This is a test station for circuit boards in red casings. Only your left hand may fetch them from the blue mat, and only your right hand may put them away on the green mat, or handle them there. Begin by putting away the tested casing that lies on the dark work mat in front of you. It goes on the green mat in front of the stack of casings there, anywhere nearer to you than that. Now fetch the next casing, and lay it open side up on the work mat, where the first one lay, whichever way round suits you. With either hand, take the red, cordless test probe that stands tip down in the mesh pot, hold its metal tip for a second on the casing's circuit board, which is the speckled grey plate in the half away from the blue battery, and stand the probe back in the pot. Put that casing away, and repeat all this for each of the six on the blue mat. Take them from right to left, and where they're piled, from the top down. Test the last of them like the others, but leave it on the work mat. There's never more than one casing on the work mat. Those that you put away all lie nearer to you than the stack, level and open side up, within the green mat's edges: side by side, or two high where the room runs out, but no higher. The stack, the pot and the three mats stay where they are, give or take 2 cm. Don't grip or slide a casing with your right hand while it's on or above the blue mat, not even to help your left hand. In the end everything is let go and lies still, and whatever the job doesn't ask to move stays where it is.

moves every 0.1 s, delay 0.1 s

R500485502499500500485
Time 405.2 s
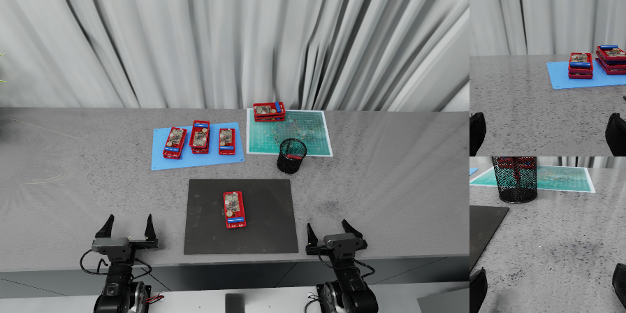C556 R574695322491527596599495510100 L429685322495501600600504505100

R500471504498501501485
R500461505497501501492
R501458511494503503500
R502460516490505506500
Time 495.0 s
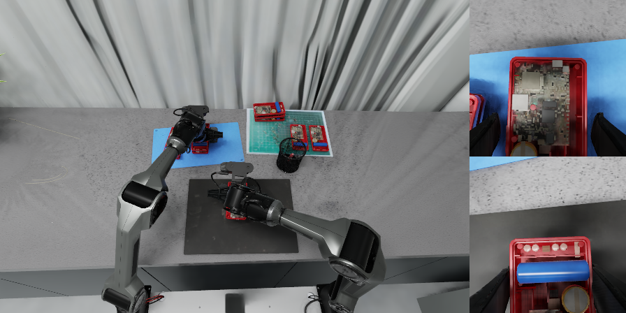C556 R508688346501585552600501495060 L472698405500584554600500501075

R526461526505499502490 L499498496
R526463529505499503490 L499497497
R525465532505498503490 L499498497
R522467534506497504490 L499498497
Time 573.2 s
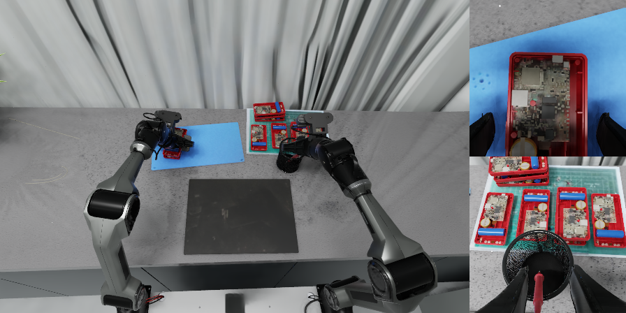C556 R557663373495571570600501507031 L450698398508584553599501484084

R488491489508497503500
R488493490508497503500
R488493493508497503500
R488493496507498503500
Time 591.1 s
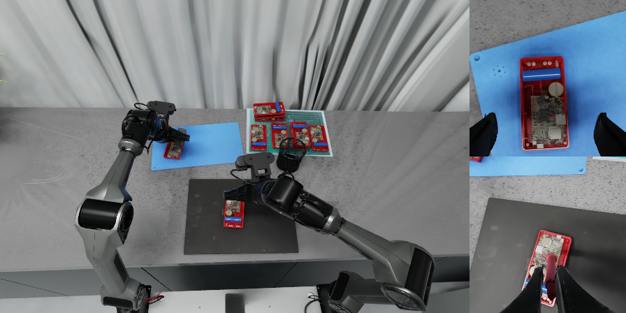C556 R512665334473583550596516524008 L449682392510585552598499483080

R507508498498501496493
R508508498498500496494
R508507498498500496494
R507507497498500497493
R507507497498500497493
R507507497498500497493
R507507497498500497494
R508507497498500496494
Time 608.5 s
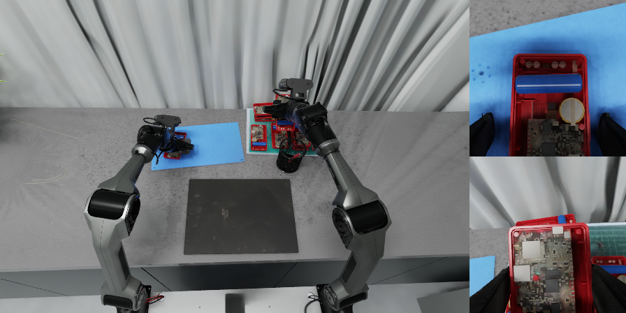C556 R544659407491563577599510504060 L448703398505584554599502489084

R503504530504500503490
R500506526504500503490
R499508519504500504490
R498508513504500504490
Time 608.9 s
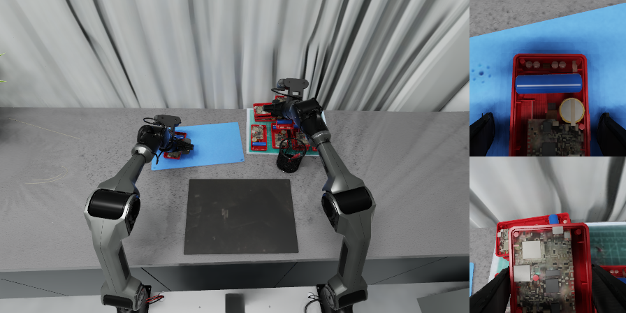C556 R546670416493568573600507502060 L448703398505584554599502489084

R498509508503500504490
R498503507504500504490
R498507504500501504490
R498510503496502503490
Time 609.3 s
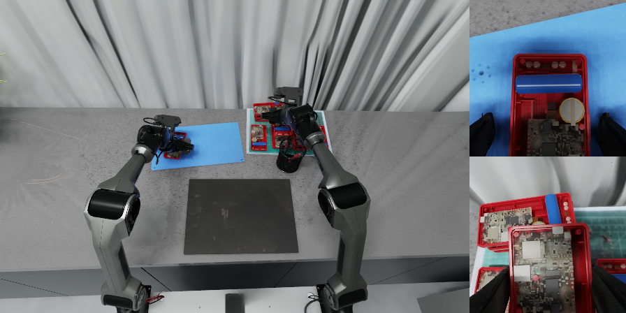C556 R546682417494572569600506502060 L448703398505584554599502489084

R497508502495502503490
R497504500492502502490
R495498499490502501490
R494492498492501502490
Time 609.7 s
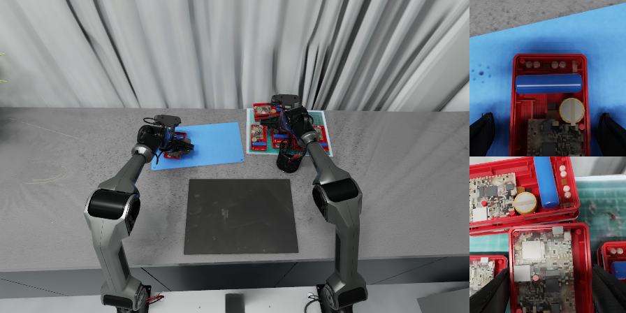C556 R547694416498581558600503499060 L448703398505584554599502489084

R493490497495501502490
R492487497498500503514
R492485498500500504513
R493480498502499504508
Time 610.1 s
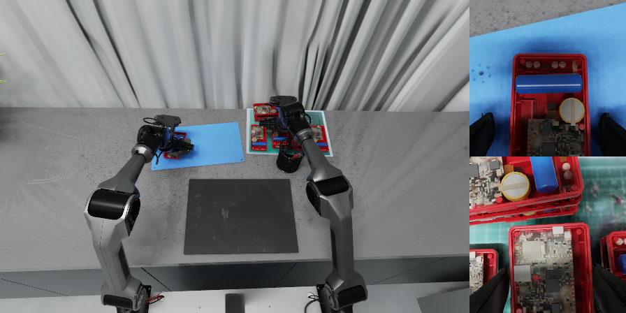C556 R547698415501587549600500497067 L448703398505584554599502489084

R494477498503499504500
R494461500509498505500
R494447501515498507500
R495438492515497506500
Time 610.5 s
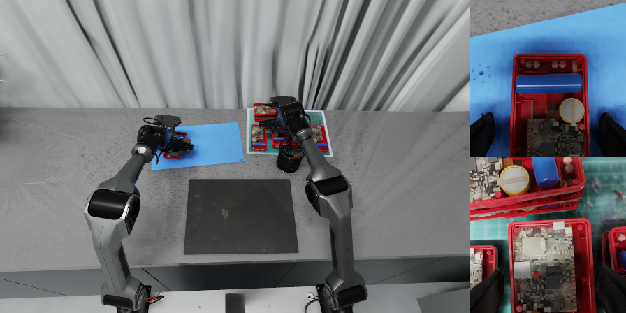C556 R547697415501588548600500497072 L448703398505584554599502489084

R497434483513497505500
R498440479509497503500
R499447472508497502500
R501453466508497501500
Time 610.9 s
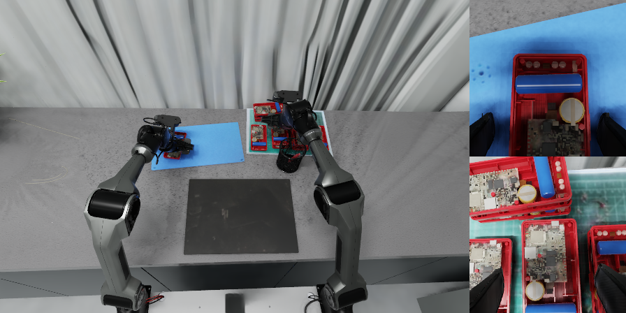C556 R547684410499584555600502499072 L448703398505584554599502489084

R502459467508497501500
R501459468511497502500
R501460466513497503500
R500464468513497503500
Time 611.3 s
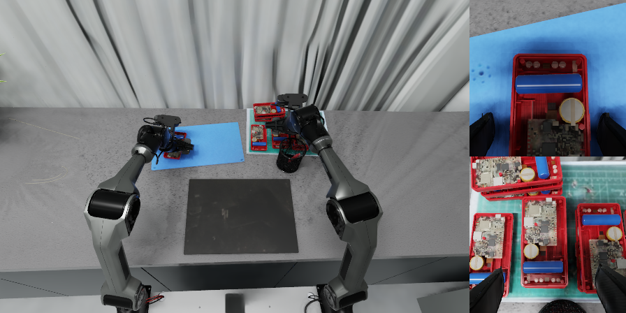C556 R549677398499582557600500501072 L448703398505584554599502489084

R500465467513497503460
R500467466513496503460
R500470467513496504474
R500472467513496504493
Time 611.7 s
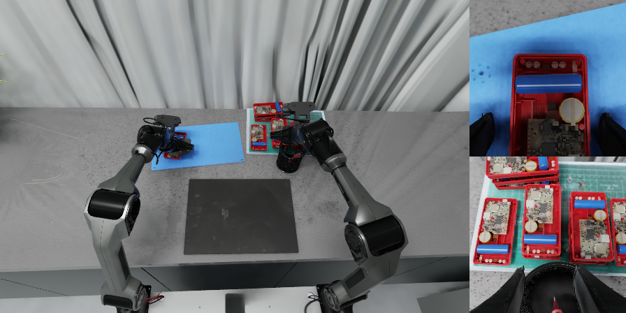C556 R550670386497577564600499505035 L448703398505584554599502489084

R499475468512497504500
R499478470510497503500
R498481480509498503500
R497486484508498503500
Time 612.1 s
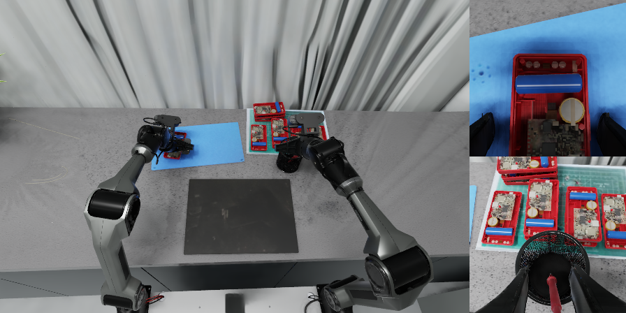C556 R552665374495572570600499508031 L448703398505584554599502489084

R496489487507498503500
R496491489506498503500
R496491491506498503500
R496492494505498503500
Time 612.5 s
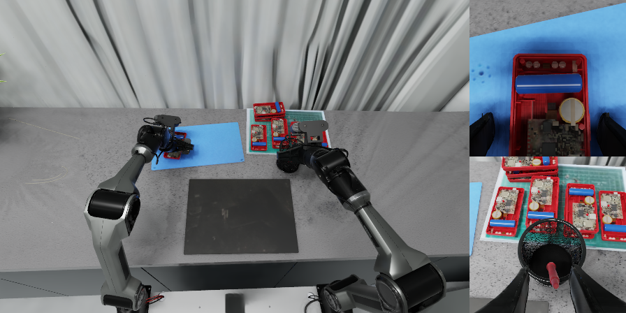C556 R553663368494569572600499509031 L448703398505584554599502489084

R495492497505498503500
R495495499505498503500
R495498500505498502500
R495500500505499502500
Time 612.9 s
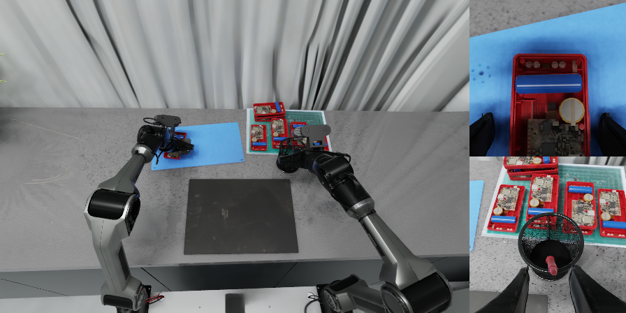C556 R553663365494568573600499510031 L448703398505584554599502489084

R494499501504499503500
R494496503504499503500
R494494505504499503500
R494493505504499503500
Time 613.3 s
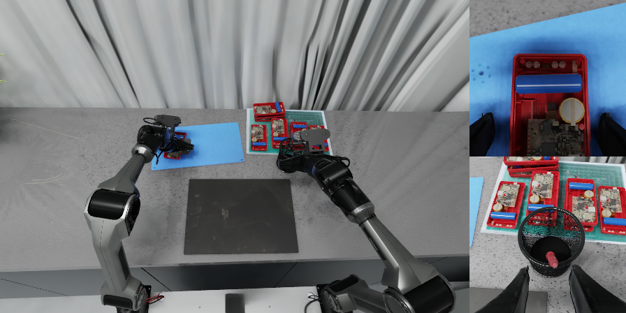C556 R553665364494567574600499510031 L448703398505584554599502489084

R494494505503499503500
R494494505503498503500
R494494505503498503500
R494494505503498503500
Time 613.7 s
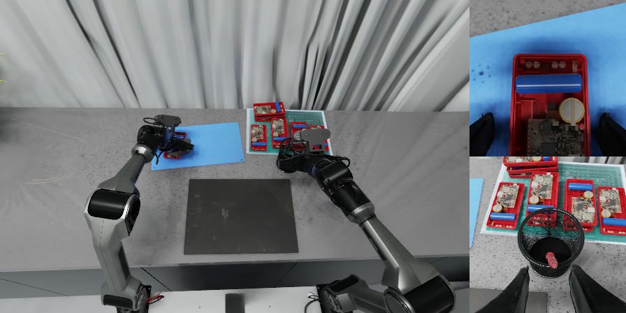C556 R553665364494567574600499510031 L448703398505584554599502489084

R494494505503499503500
R494494505503499503500
R494494505503499503500
R494494505503499503500
R494494505503499503500
R494494505503499503500
R494494505503499503500 L500500500499500500464
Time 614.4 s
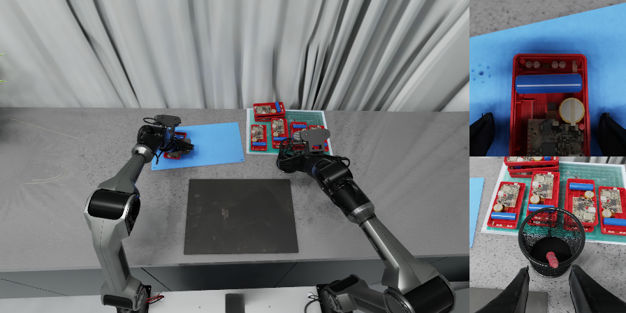C556 R553665364493567574599499510031 L448703398505584554599502489084

R494494505503499503500 L500500500500500500464
R495494505503499502500 L500499500500500500477
R496496504502499502500 L499500500499500500490
R497497502 L499500500499500500490
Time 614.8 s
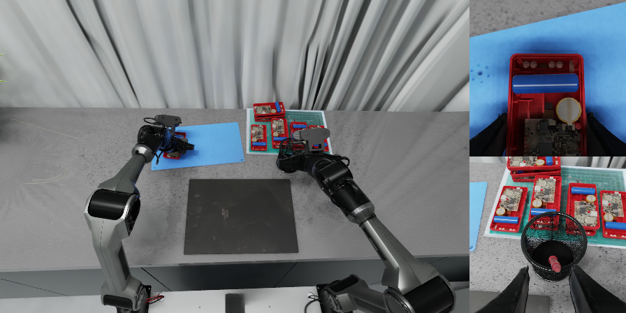C556 R552664364492566575599500511031 L449702398505584554599502488060

R498498502 L499500500500500500490
R498498502 L502484498501500500490
R498498502 L505467497503499499490
R498498502 L513468486502499500490
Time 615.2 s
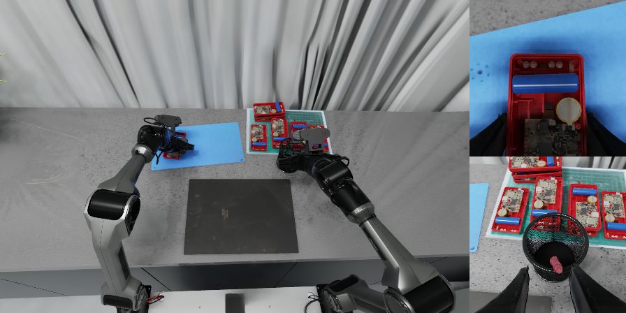C556 R552664364492566575599500511031 L449702397505584554599502488060

R499498502 L521473478502498500490
R499498502 L525484472
R499498502 L526494468499497500490
R499498502 L526498467498496500490
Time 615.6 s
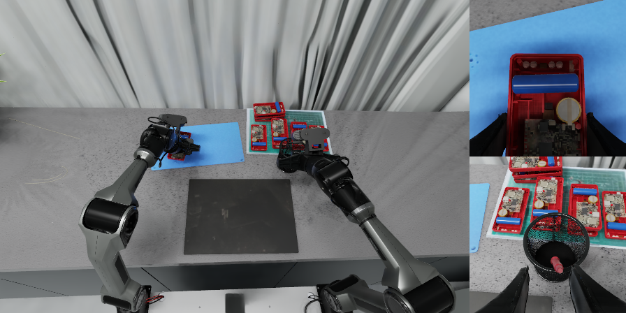C556 R552664364491566575599501511031 L456694390505583555599502488060

R499498502 L525497469499496500490
R499498502 L525498469499496501490
R499498502 L524499468500496501490
R499498502 L523501469499496502490
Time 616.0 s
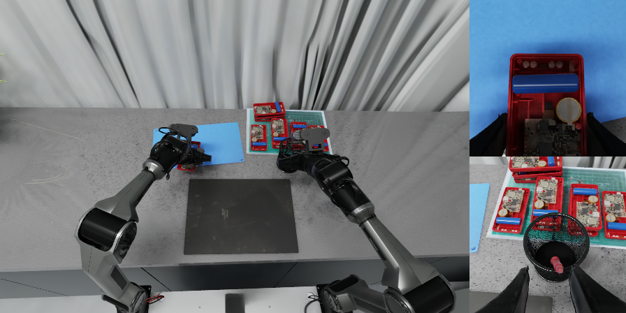C556 R552664364491565575599501511031 L467692377503584554600503491060

R499498502 L523502469499496502490
R500499501 L523503469499495502490
L521503469500495503490
L521504469500495503490
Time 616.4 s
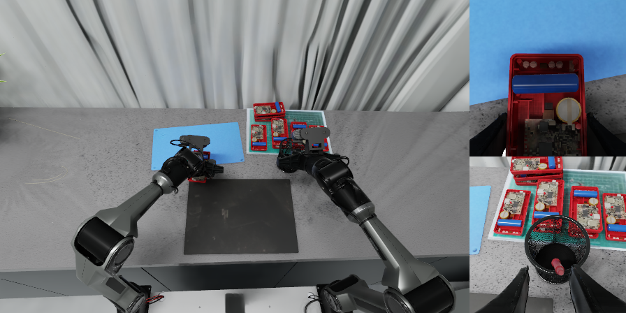C556 R552663365491565575599501511031 L476692367502584554600503493060

L521504469500495504490
L519504470500495504490
L519506470500495505490
L518508470500495506490
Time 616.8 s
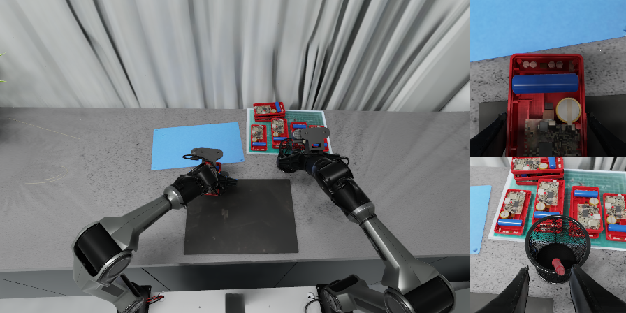C556 R552663365491565575599501511031 L487692355500584555600502496060

L517509472500494506490
L518509473501494506490
L518511474501494507490
L519511476502495507490
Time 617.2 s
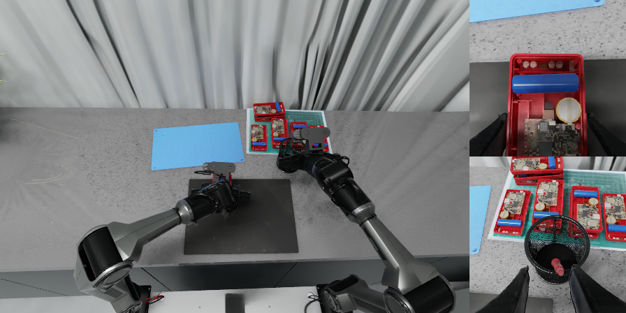C556 R552663365491565575599501511031 L495692345499583555600502499060

L515519480502496507490
L512527484502496507490
L502529493502497507490
L495528500502497508490
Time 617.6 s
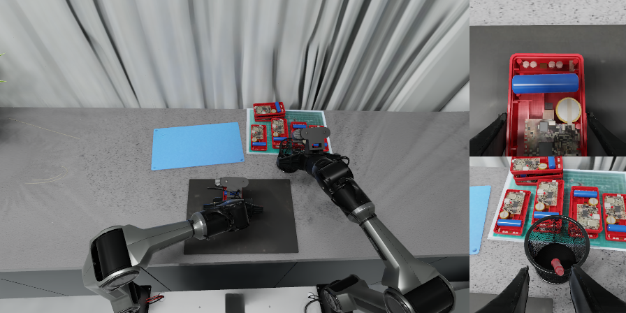C556 R552663365491565575599501511031 L503696336498583555600502501060

L490521504502498508522
L489515504501497508522
L489507504501498508514
L489503504501498508500
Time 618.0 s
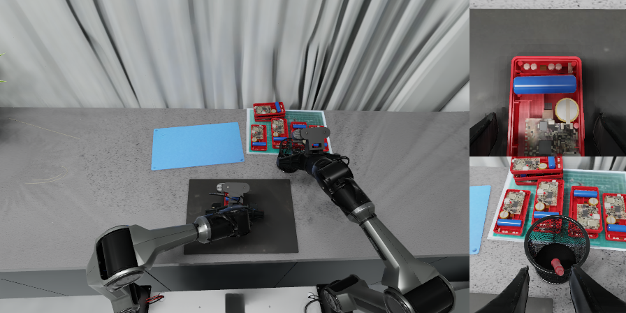C556 R552663365491565575599501511031 L503700336498583555600502501079

L486487507501498508500
L484470509501499506500
L476464521502507505500
L468466531504514504500
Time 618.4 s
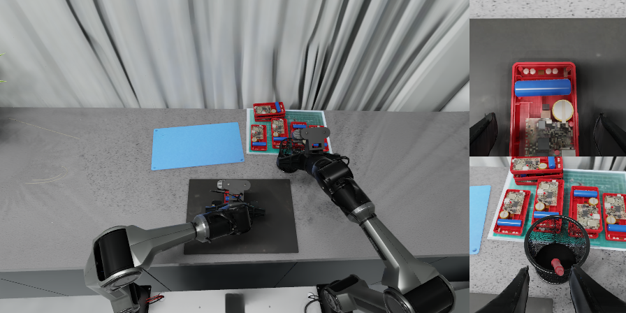C556 R552663365491565575599501511031 L503695336500583556600501499080

L465472538505520504500
L468478539506523503500
L471481538506524502500
L473481537506525500500
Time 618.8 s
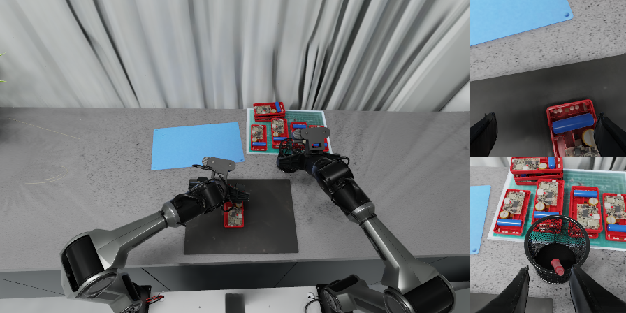C556 R552663365491565575599501511031 L494682347514580559598499479080

L474478539507525499500
L476474541508525497500
L482479535506520497500
L489484527504515497500
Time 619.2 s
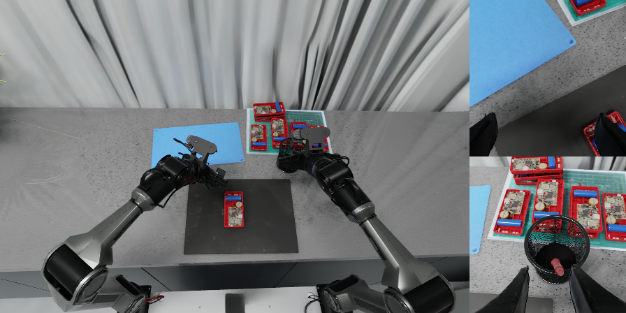C556 R552663365491565575599501511031 L484675359532576557588498453080

L494492520502510497500
L496498516500507498500
L497502514498505498500
L500504512498503498500
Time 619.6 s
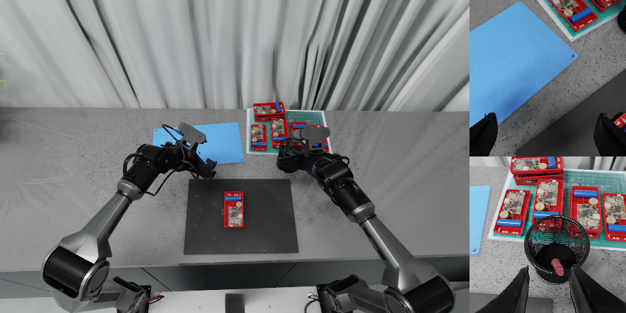C556 R552663365491565575599501511031 L480670364540572556582499442080

L499502513498503498500
L498499515498503497500
L500500513498502497500
L502502510498501497500
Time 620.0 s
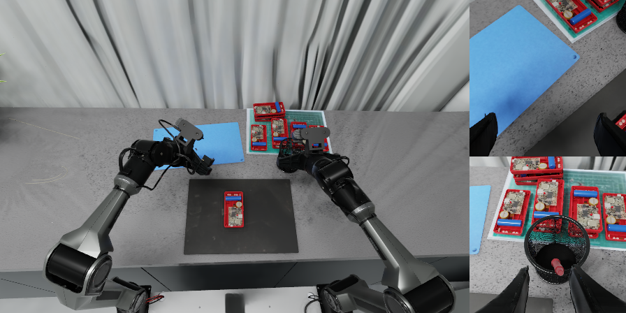C556 R552663365491565575599501511031 L478668366543572555579500439080

L504505507497500497500
L505505507497499497500
L505505507497499497500
L505505507497499497500
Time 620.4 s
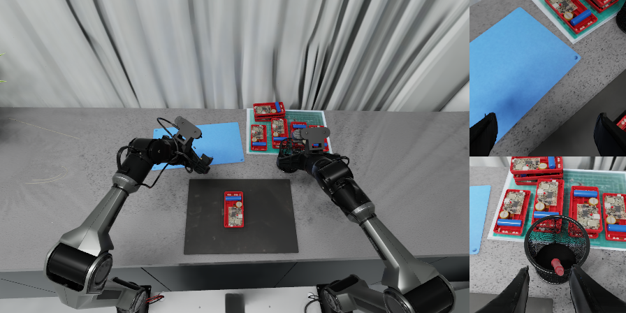C556 R552663365491565575599501511031 L477668366543572554578500437080

L504506507497499497500
L504506507497499497500
L504506507497499497500
L505505507497499497500
L505506507497499497500
L504504505498499497500
L503503504498499497500
L503502504498499498500
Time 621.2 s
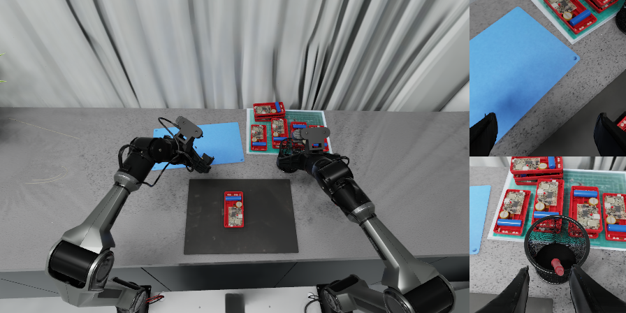C556 R552663365491565575599501511031 L478669367544572553578499438080

L503502504
L502502504
L502503504
L502503504
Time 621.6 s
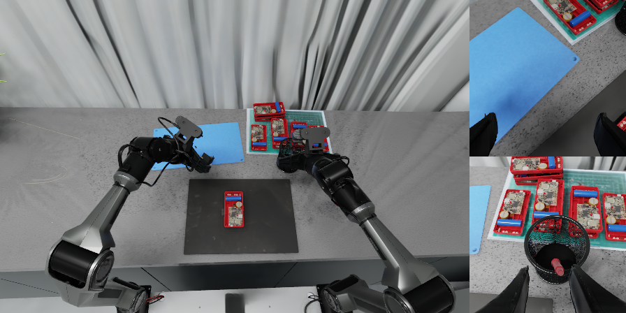C556 R552663365491565575599501511031 L478668367544572553578498438080

L502503504
L502503505
L502503505
L502503504
L502503504
L501503504
R503506501496500499500 L501503504
R506511502491500499500 L502503504
R506516504486499498500 L502503504
R506519503482498497500 L502503504
R503523504485498498500 L502503504
